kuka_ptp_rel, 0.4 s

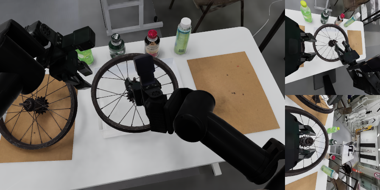R joints -33 -16 47 -96 -59 40 -49, 561 13 205, 81 18 -56, 22 -98 0, 51. L joints -65 39 -61 -80 4 31 -80, 546 169 262, -2 -44 -90, -100 4 0, 41. Camera 142 49 892, 46 -6 -88, -12 -99 0

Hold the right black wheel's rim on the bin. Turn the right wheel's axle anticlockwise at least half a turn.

R: PTP_REL {A1 -0.17, A2 -6.49, A3 -0.35, A4 -0.94, A5 -1.62, A6 -1.75, A7 4.88}
R: GRIP(54.9)
L: PTP_REL {A1 -0.90, A2 -6.43, A3 -1.66, A4 5.69, A5 -1.59, A6 -1.35, A7 0.77}
L: GRIP(39.6)
